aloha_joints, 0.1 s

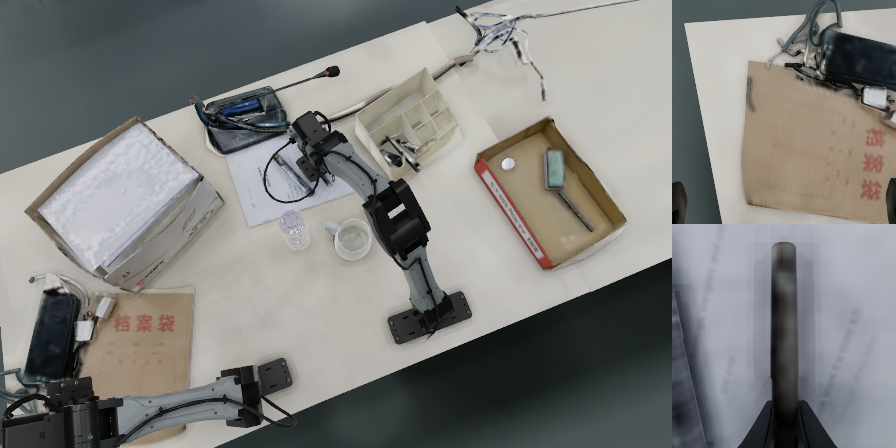R joints 15 126 95 -43 -2 -1, 461 -99 29, 24 10 -97, 29 -96 -3, 12. L joints 79 76 105 -88 0 0, 48 491 352, 10 52 -85, 98 -18 0, 98. Camera 3 11 1331, 22 -8 -97, -34 -94 0
[1.386, 1.318, 1.835, -1.533, -0.001, -0.006, 0.99, 0.268, 2.207, 1.651, -0.756, -0.039, -0.020, 0.12]

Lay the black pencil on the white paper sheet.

[1.386, 1.318, 1.835, -1.533, -0.001, -0.006, 1.00, 0.281, 2.221, 1.615, -0.724, -0.001, 0.002, 0.00]
